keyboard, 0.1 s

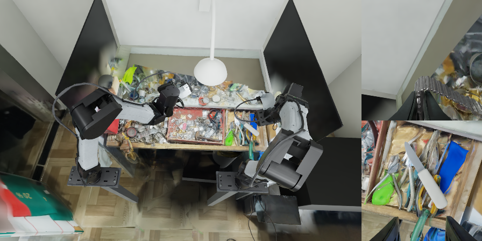R 357 749 412, -9 93 35, 97 1 22, 41. L -35 715 578, 8 24 97, 45 86 -25, 8. Camera 857, 1 88 47, 100 -1 0

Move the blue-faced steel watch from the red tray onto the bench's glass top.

L> d9 f9 w1 q1 l3 x8
